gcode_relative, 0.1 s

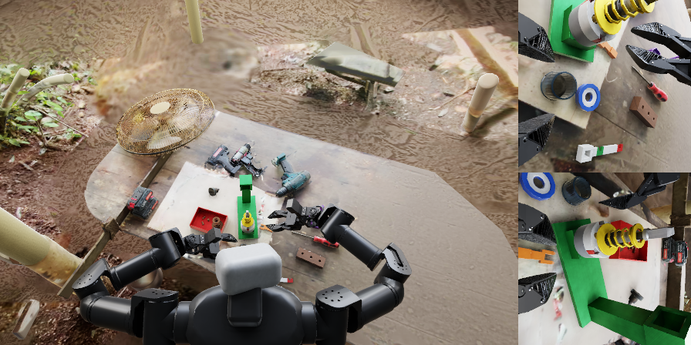R 461 -87 72, 20 76 -62, 97 -24 2, 37. L 341 51 45, 14 -76 -63, -99 -17 -1, 67. Camera -123 -17 1357, 55 -2 -83, 0 -100 2

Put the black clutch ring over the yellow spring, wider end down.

T1 G91 G1 X-4.3 Y-9.2 Z-12.1 A-0.5 B0.1 C-2.2 S35.6
T2 G91 G1 X0.0 Y0.0 Z0.0 A0.0 B0.0 C0.0 S68.0
